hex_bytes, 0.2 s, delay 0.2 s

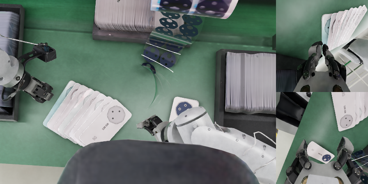R 37 990 22, -40 91 -5, -46 -16 87, 103. L -269 1017 150, 40 88 -24, 76 -47 -45, 0. Camera 1058, 0 99 16, 100 0 0

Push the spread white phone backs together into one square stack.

8687F586C8A17D27532EE800800800800800800FFF
